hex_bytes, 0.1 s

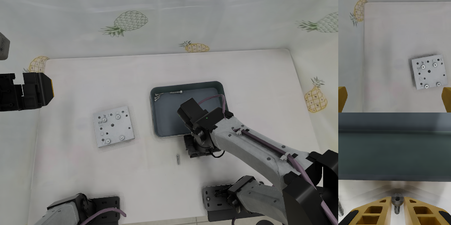R 126 683 89, 2 99 -12, 98 0 17, 11. L -288 387 169, -4 89 45, 100 0 9, 94. Camera 702, 4 95 31, 100 -4 0

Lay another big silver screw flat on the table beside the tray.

800800800800800800FFF800800800800800800000
